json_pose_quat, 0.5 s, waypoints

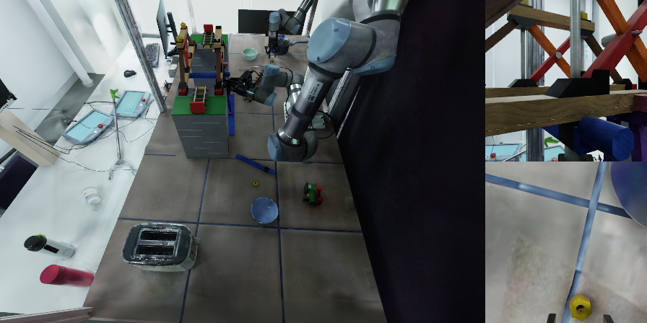R 200 -671 56, -6 -2 -100, -97 -22 7, 46. L 542 81 308, 90 -44 1, -44 -90 0, 20. Camera 384 1118 1019, 2 -57 -82, -100 -5 1
{"right": {"position": [0.200, -0.671, 0.056], "rotation": [0.028, 0.782, -0.622, -0.019], "gripper": 0.046}, "left": {"position": [0.542, 0.081, 0.308], "rotation": [0.161, 0.684, -0.160, 0.694], "gripper": 0.020}}

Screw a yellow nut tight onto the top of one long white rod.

{"right": {"position": [0.194, -0.673, 0.052], "rotation": [0.002, 0.827, -0.562, -0.005]}, "left": {"position": [0.542, 0.081, 0.309], "gripper": 0.000}}
